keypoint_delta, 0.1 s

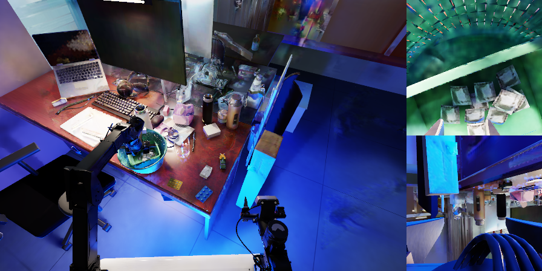R 223 751 303, -4 27 96, -100 -4 -3, 88. L -299 772 547, -4 96 28, 100 1 10, 31. Camera 839, 1 76 65, 100 -1 0

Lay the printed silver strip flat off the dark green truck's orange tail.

R500500500504500500495500500 L500497499506500502497501501
